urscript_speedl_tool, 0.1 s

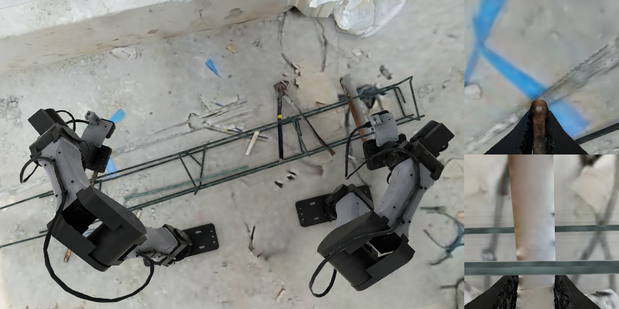R 362 973 108, -9 95 31, 96 -1 29, 29. L -347 983 74, 3 100 -3, 95 -4 -31, 11. Camera 1004, 0 100 9, 100 0 0

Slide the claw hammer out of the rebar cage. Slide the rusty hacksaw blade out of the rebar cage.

speedl(in_tool([-0.023, 0.002, -0.066, 0.00, 0.00, 0.00]), a=5) # right
rq_move(255) # right
speedl(in_tool([0.046, 0.003, -0.035, -0.02, -0.01, 0.00]), a=5) # left
rq_move(255) # left
